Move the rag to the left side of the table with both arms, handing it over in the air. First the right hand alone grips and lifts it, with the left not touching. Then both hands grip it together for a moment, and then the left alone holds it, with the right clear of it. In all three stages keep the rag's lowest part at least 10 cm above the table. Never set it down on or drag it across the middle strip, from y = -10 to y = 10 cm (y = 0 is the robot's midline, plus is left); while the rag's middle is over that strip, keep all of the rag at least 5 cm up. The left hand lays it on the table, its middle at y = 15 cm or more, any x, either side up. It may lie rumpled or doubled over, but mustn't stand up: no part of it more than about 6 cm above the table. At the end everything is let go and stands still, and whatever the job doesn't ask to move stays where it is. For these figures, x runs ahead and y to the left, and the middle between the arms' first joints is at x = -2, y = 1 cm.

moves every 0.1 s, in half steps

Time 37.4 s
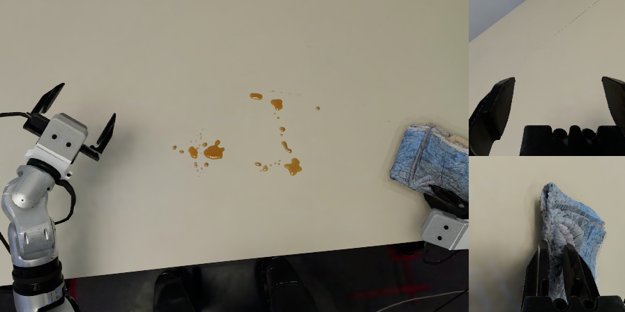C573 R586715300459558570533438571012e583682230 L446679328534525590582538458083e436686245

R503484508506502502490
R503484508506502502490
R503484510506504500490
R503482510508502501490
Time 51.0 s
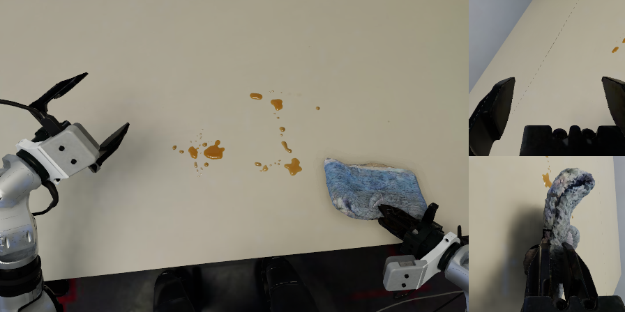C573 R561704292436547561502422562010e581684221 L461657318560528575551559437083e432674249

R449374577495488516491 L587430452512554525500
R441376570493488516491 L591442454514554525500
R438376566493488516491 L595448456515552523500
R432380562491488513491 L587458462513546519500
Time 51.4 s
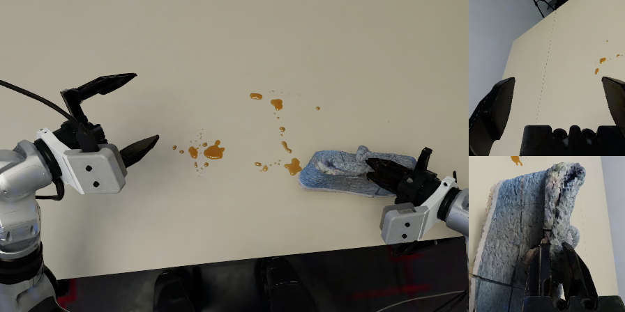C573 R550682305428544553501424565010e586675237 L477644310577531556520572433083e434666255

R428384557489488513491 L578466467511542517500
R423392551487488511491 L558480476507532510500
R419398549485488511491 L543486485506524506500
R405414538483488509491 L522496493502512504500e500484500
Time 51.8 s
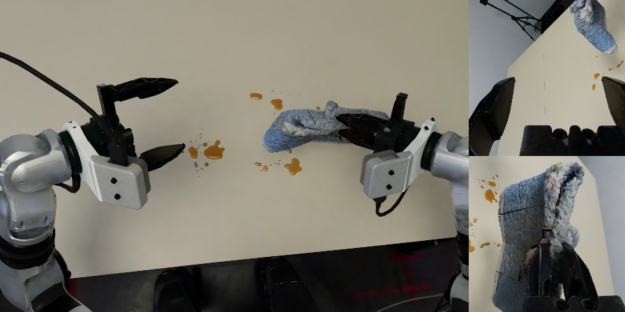C573 R535662314420543543499428570010e582666255 L486640306584533543502577436083e437662260

R394426531483488509491 L510498497e494484494
R399446519488490505491 L504502500
R405456514492492501491 L506500500
R431468510 L502496502
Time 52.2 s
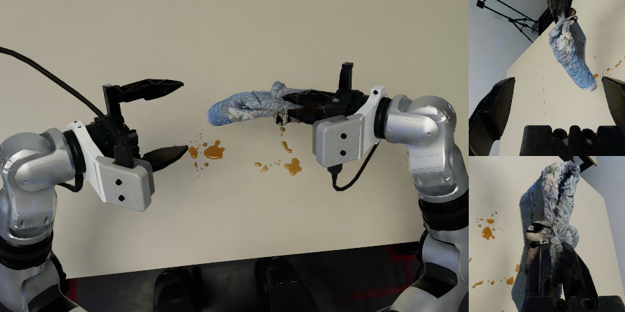C573 R516654316416544531494436576010e572660267 L487640306584534542500577436083e437660259

R447470509502498502491 L502496502
R473474508 L500496502
R488474507508502503491
R496474506510502503491
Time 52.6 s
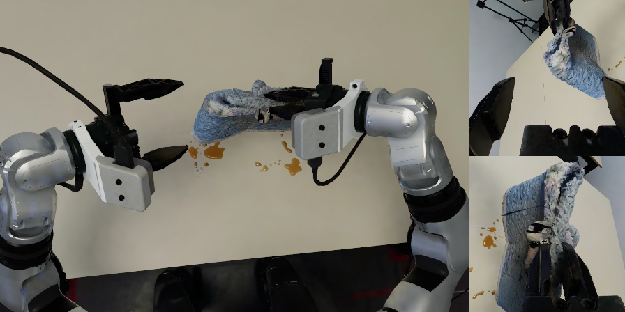C573 R512654316416545529494438578010e569659270 L487640306584534542500577436083e437660259

R496474506510502503492
R496472504512502503491
R496472504512502503491
R496472504512500503492
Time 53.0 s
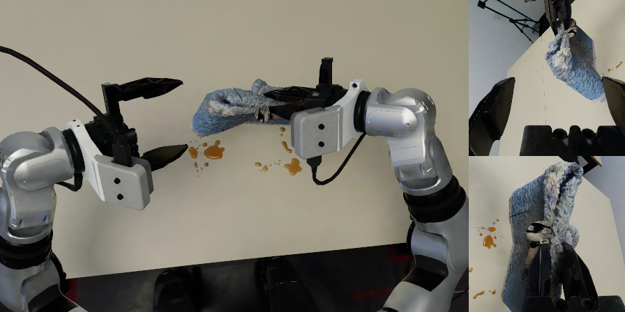C573 R512654317416545529494438578010e569659270 L487640306584534542501577436083e437660259

R496472504512500503492
R496474504512500503491
R496474502510500503492
R496472502510500503492
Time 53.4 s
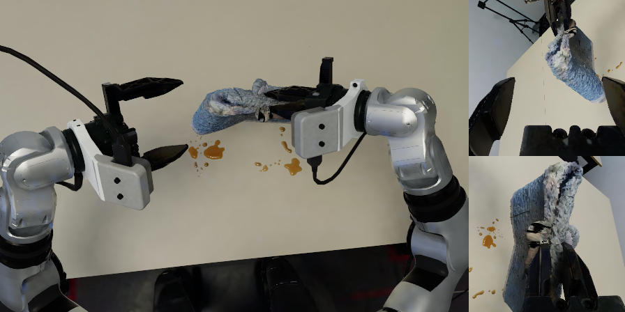C573 R512654317416545529494438578010e569659270 L487640306584534542501577436083e437660259

R496472502510500503492
R496472502512500503492
R494472502512500503492
R494472502512500503492
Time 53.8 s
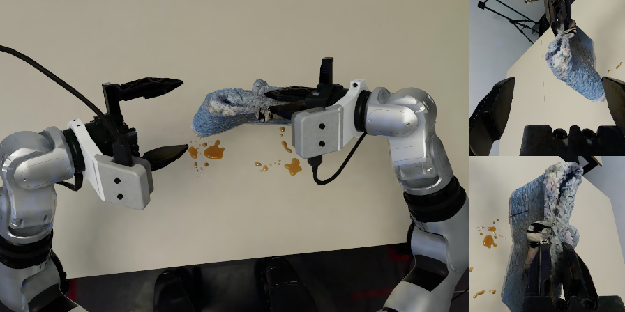C573 R512654317416545529494438579010e569659270 L487640306584534542501577436083e437660259

R494472502512500503492
R494472502512500503492
R494472502512500503492
R498478502510500503492
R498486502506500502492
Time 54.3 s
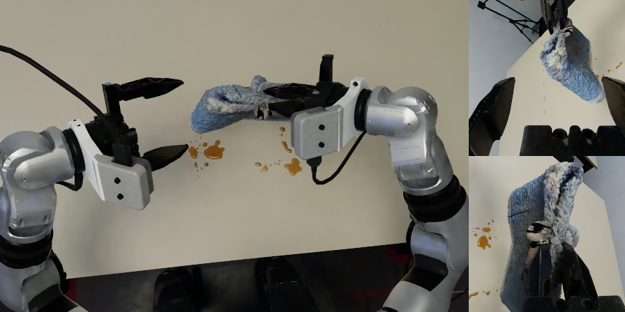C573 R512651317416544531494435576010e569658270 L487640306584534542501577436083e437660259

R498492500
R500494500
R500494500
R500494502
R500494502
R500494502
R500494500
R500496500
R500496500
R500496500 L521508513500502502494
R500496500 L540514527498504504494
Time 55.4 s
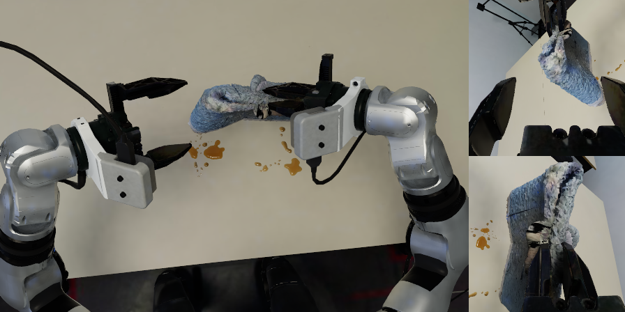C573 R512651317415543531495435576010e568658270 L490640306585534540500576436079e438660260

R500496500 L550522535500502506490
R500496500 L544526537500498506493
R500496500 L538524531
R500496500 L525514522
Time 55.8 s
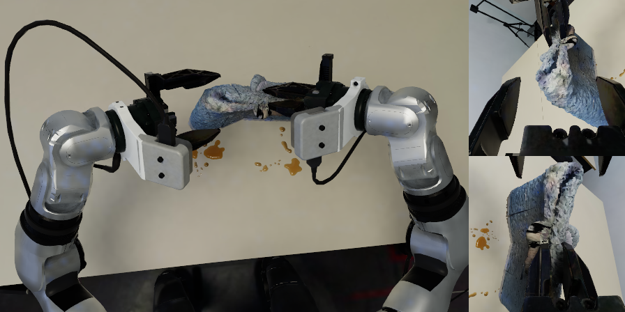C573 R512651317415543531495435576010e569658270 L498644312585536538497576435071e443660265

L521510517502498502493
L517508515500498502493
L519506513
L515506511
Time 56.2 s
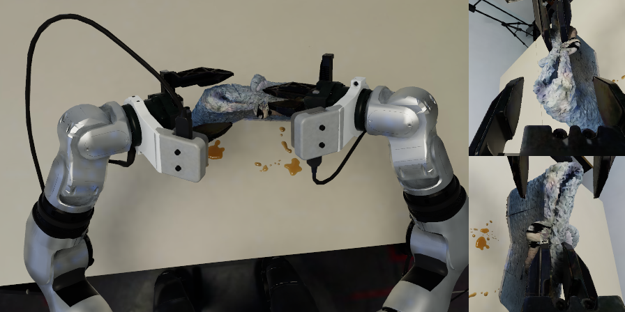C573 R512651317415543531495435576010e569658270 L502646314585537538497575434065e445660267

L513506511
L511504511
L511504511
L511502509
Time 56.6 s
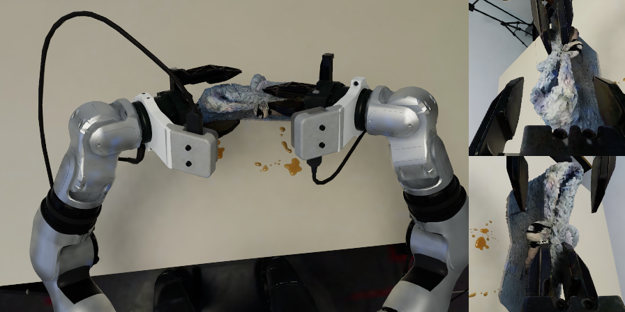C573 R511650317415543531495435576010e568658271 L504647315585537538497575434065e447660268

L508500507504498500460
L502498504504498500460
L500498502504500500460
L500500500502500502467
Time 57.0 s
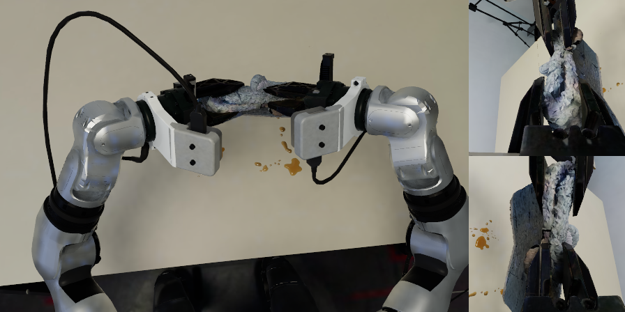C573 R512650317415543532495435576010e568658271 L505647316585536539498576435023e447661268

L500500500502500502475
L500500500500500502478
L500500500500500502478
L500500500500500502478
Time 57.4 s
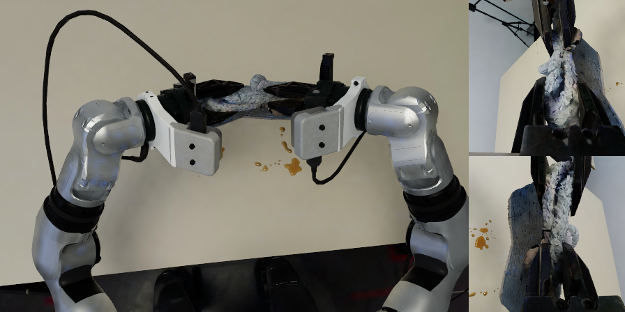C573 R512650317415543532495435575010e568658271 L505647316585537539497576435022e447660268

hold
hold
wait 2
R500500500500500500540
R500500500500500500540
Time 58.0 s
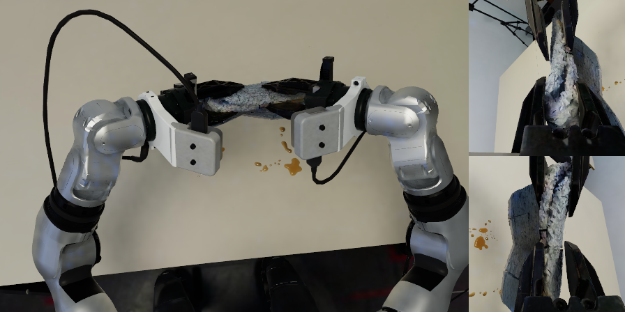C573 R512650317415543532495434575029e568658271 L505647316584538538496575434021e447660268

R500502500500500500540
R500502500498500500521
R500502500498500500508
hold
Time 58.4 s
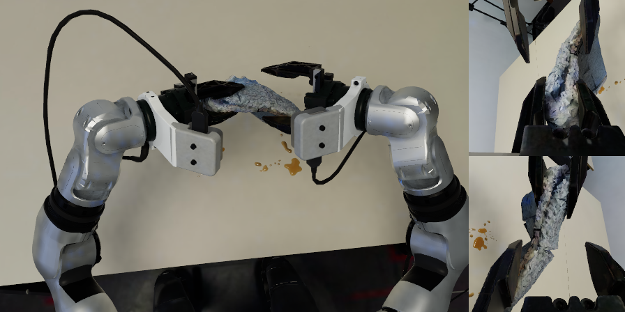C573 R511650317415542532495434575060e568658271 L505647316584538539496575434021e447660268

R502504500
R502504500
R502504502
R502504502
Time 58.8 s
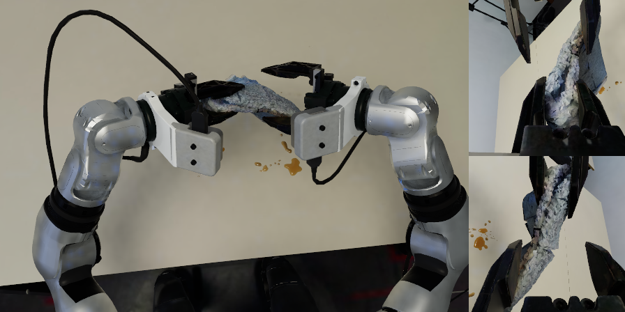C573 R511650317415543532495434575060e569658270 L505647316584538539496576435021e447660268

hold
R520492493
R539482485
R564476478500502502500 L470500500492494493490
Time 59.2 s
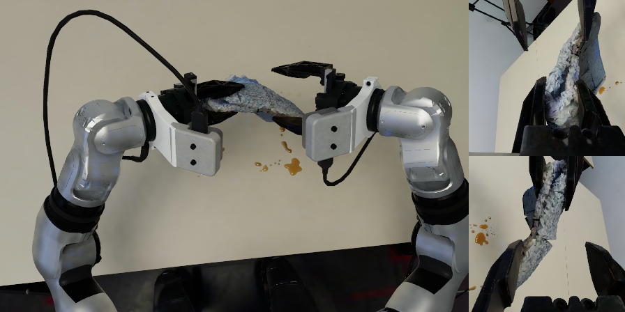C573 R516648316416543533495434575060e571657269 L504647316584537539497576435021e447661267

R576478475498504504500 L440500500485488487490
R583494481495510508500 L400502499473480478490
R585506487493514512500 L382502496468478472490
R582522495493516516500e546510445 L372502496464476468490
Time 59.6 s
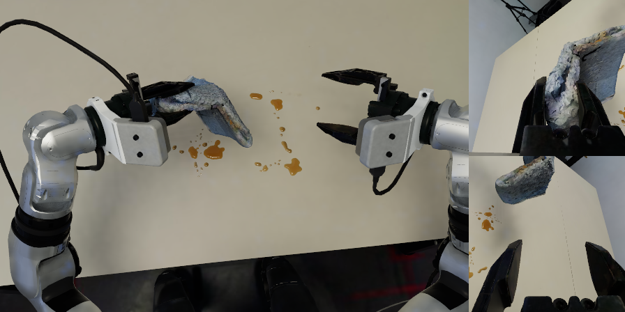C573 R531648314417541539504436577060e578658262 L487648316583534545515564425021e440663262

R580524499495518516500e542508443 L372504496462476465490
R572522505495518516500 L384514494462472465490
R560522506495516518500 L396526493462470465490
R546512503499512514500 L416538491464470468490
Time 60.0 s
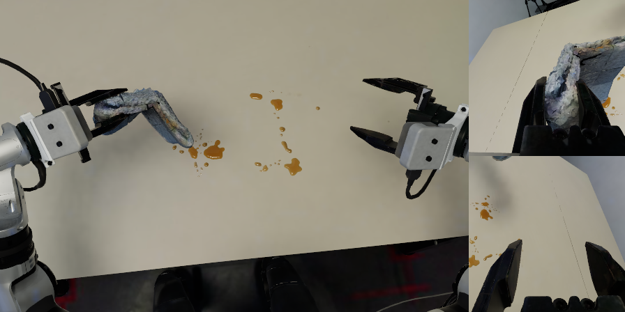C573 R543653315419536546518440578060e583660254 L466652316580529553540541418021e433665254

R536508502499510510500 L428542493466468468490
R520500499502504506500 L443550490468466470490
R512500499 L453554489468464470490
R506502498 L463558488470462470490
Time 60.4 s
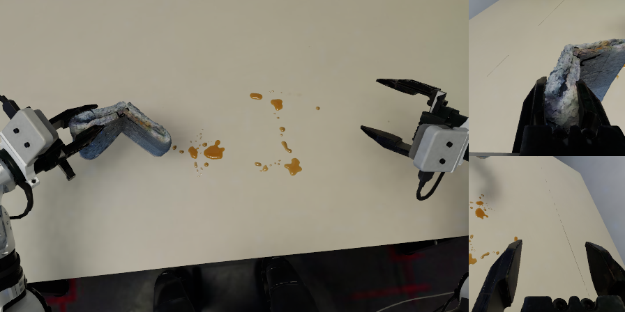C573 R546653315419532549522440577060e584661252 L455663315571528565563514424021e430670246

R504504498 L471560488472462470490
R504504498 L473562490474462470490e495534454
R504504498e505490492 L470564492474462470490e499536460
R504504498e505488492 L466562494474464468490
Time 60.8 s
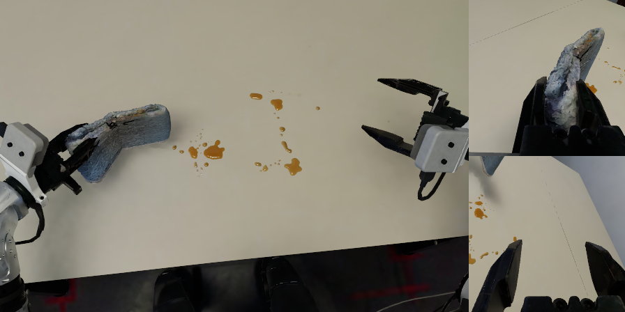C573 R547653315419532549522439576060e584661252 L450675314559529576581489442021e429677238

R502506498 L462564494474462468490
R500506500 L456566495474462468490
R502504500 L452566497476462468490
R502504498 L448566499476462466490
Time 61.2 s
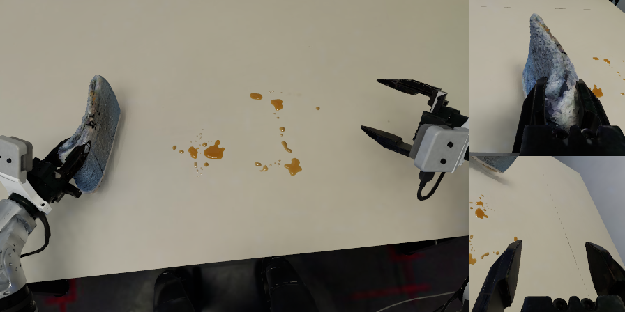C573 R546653315419532549522440577060e584660252 L442687314545530584588466466021e432684235

R504504498 L442570500474462464490
R502504498 L440570500474462464490
R502504498 L438572500474462464490
R504504498 L438572502478464463490
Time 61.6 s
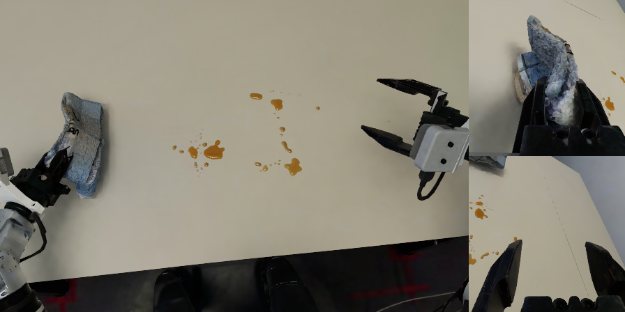C573 R546653315419532549522440577060e584660252 L431699315531534589583444493021e435688236

R502506498 L434568502480462463490
R502504498 L438564502482464467490
R502504498 L442560502482466469490
R502504498 L452552501486472473490
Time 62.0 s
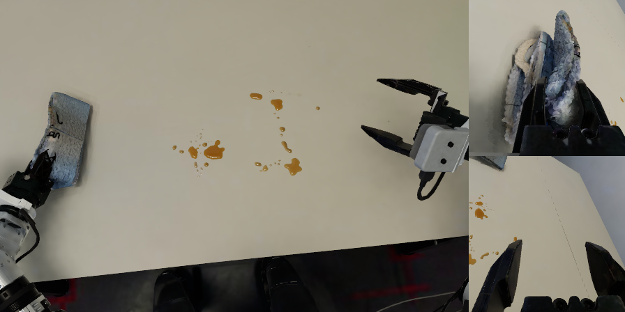C573 R546653315419532549522440577060e584660252 L421708316519538591568429516020e436689239

R502506498 L460548499487476477490
R502506498 L468542496489482483490
R502506498 L474534496493486488490
R502504498 L484524493492492495490
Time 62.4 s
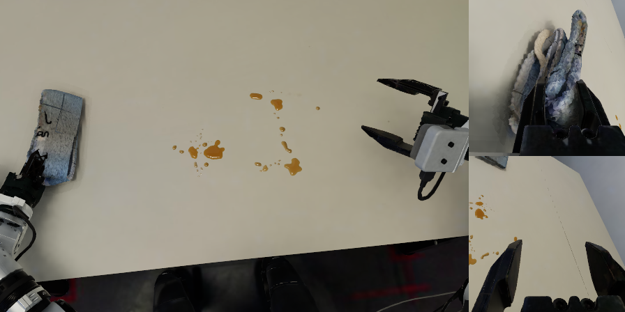C573 R547653315419532549522440577060e584660252 L416713317514538592557421524020e437688242

R502504498 L489520489492496501490
R502504498 L495518488492498503490
R502504498 L497516490492500503490
R502504500 L497516490494500504490
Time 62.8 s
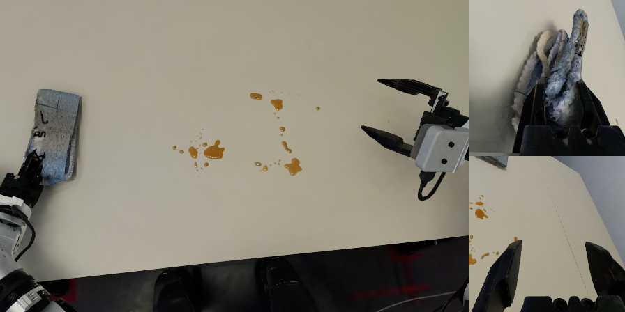C573 R547653315419532549522440577060e584660252 L415713317512538592556421525020e437688242

R502504500 L499518490492502503490
R502506500 L499516490494502504490
R502504500 L499518490492502503490
L499516490492502503490
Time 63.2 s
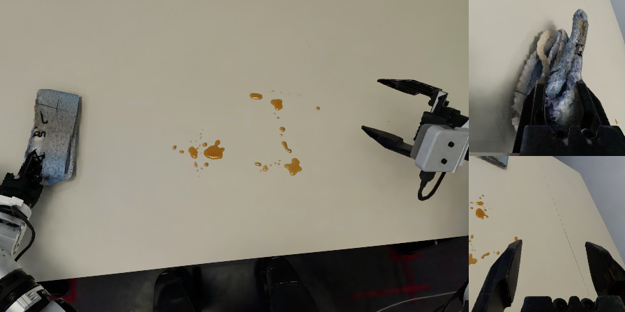C573 R547653315419532549522440577060e584660252 L415713317513538592555421525020e437688242

L499516488492502503490
L499516488492502505490
L499516490492502505490
L499516490492502503490
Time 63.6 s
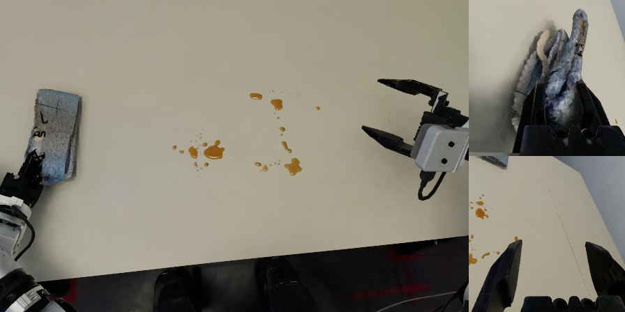C573 R547653315419532549522440577060e584660252 L415713317513538592555421525020e437688243

L499516488492502503490
L499516488492502503490
L499516488494502506490
L499516488494502504490
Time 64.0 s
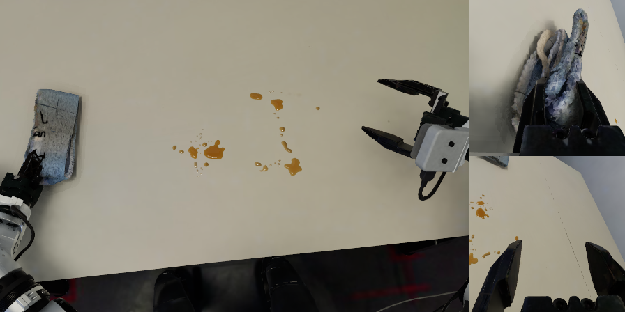C573 R547654315419532548522441577060e584660252 L415713317513538592555421525020e437688243

L499516490494500506490
L499516490492500503490
L499514490492502503490
L501516488492502503490
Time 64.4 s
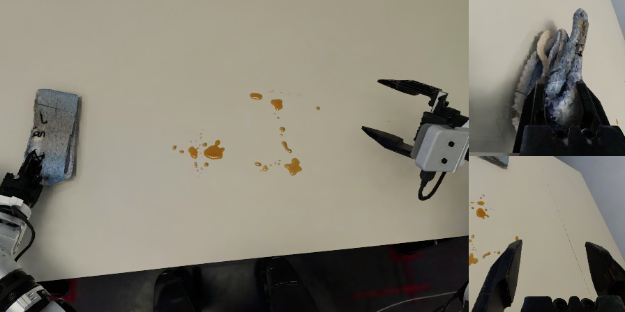C573 R547654315419532548522441577060e584660252 L415713317512538592556421525020e437688242

L501516490492502503490
L501516490494502504490
L501516490494502502490
L501516490494502504490
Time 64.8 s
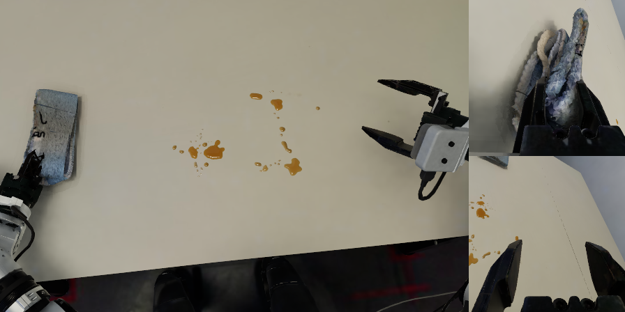C573 R547654315419532548522441577060e584660252 L415713317512538592556421525020e437688242

L501516490492502503490
L501516490492502503490
L501508490494502504514
L501500490494502504512
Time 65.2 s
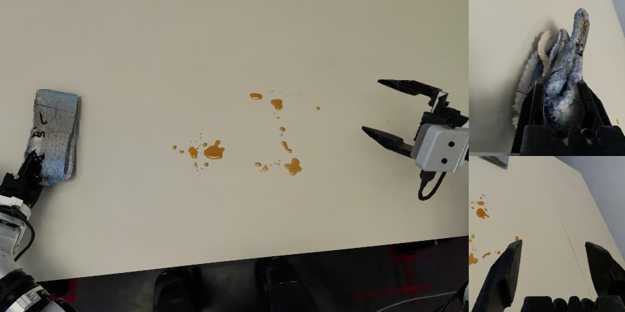C573 R547654315419532548522441577060e584660252 L415713317512539591556422526026e437688242

L501492490494502504522
L502482494498502502513
L492482475498502502507
L479484457
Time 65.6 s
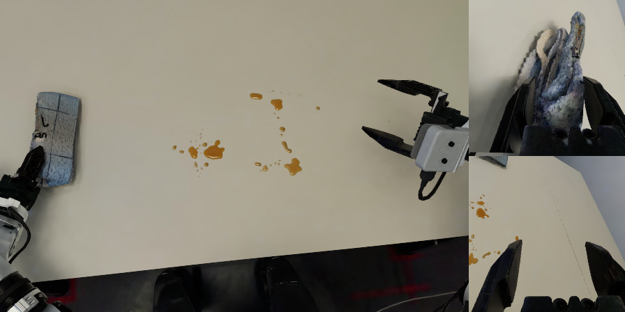C573 R547654315419532548522441577060e584660252 L414712314511542590556422529043e436688240

L470482436500504504500
L467474430504504506500
L476450440509510515513
L487430457513514523513
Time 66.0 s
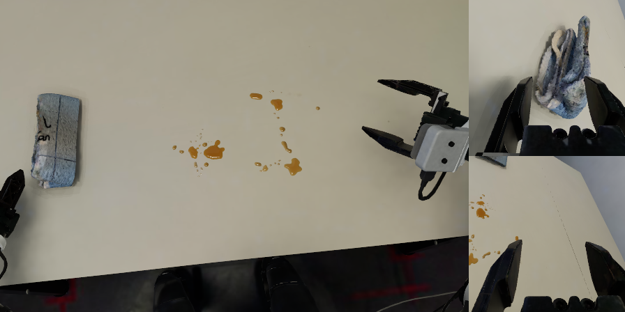C573 R547654315419532548522441577060e584660252 L408707303511541591560425527052e433687232

L498420476514516529517
L503428482512516529510
L505444488511512523509
L505458490507510516505
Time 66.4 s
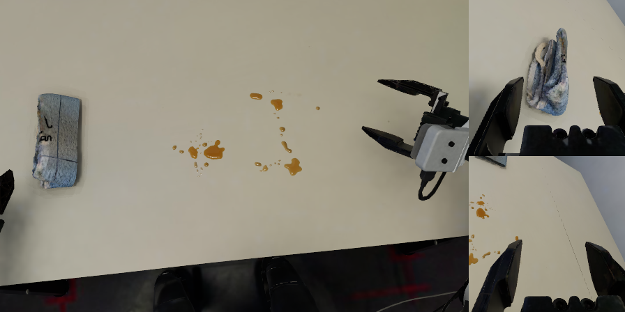C573 R547654315419532548522441577060e584660252 L407696301511535593572433517067e431684228

L504478494503506508500
L502488494500504506500
L504498494
L504500494
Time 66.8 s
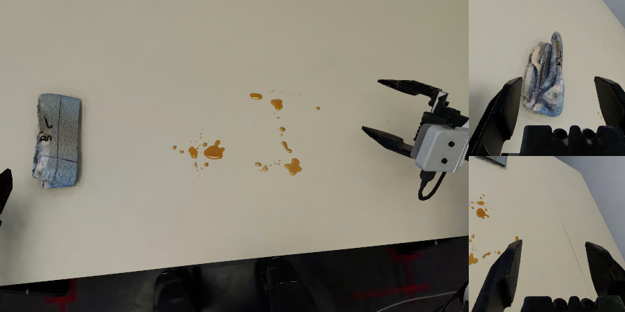C573 R547654315419532548522441577060e584660252 L407694301511534593574434515068e430684228

L502500494
L502502494
L502502494
L502502494
L502502494
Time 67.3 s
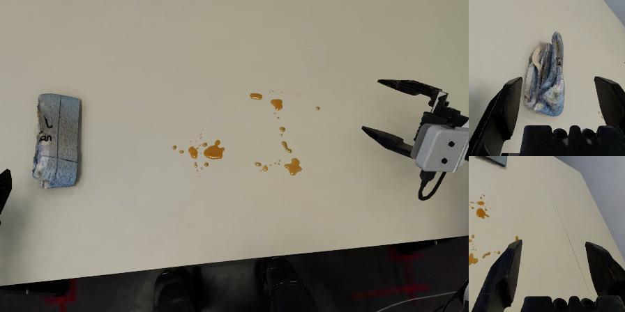C573 R547654315419532548522441577060e584660252 L407694300511535593574434515068e430683227

L504502498
L504502498
hold
hold
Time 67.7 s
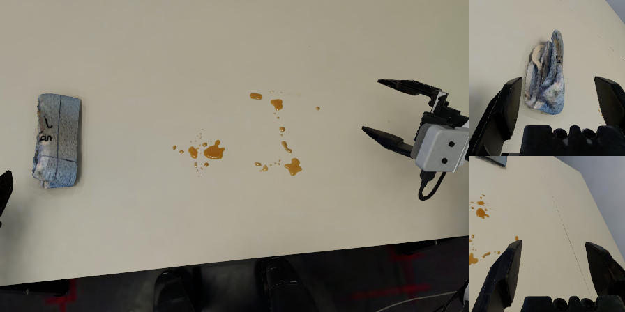C573 R547654315419532548522441577060e584660252 L408694300512535593574435515068e430683227

hold
hold
L509512515503504492500
L516524527503506484500
L521540543502506476490
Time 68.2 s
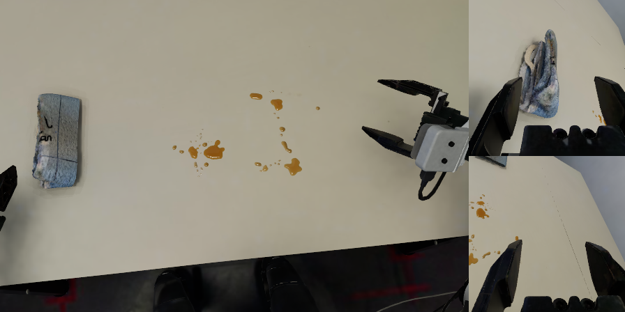C573 R547654315419532548522441577060e584660252 L410695303517532593571430511066e430683230

L525554548500506472490
L525556546498508472489
L524556538496508476494
L516544527495506484494
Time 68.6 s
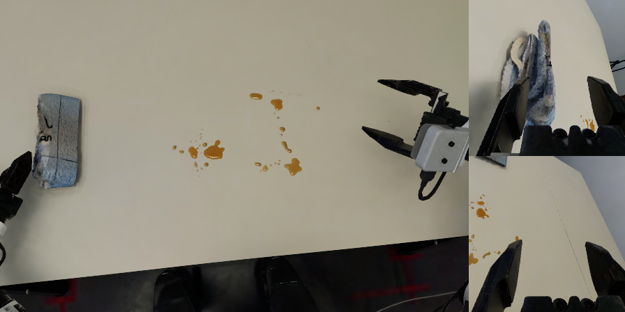C573 R547654315419532548522441577060e584660252 L414702312526527593559419507054e432682238

L511536519495504488500
L507526509494502494500
L504518502
L502506500
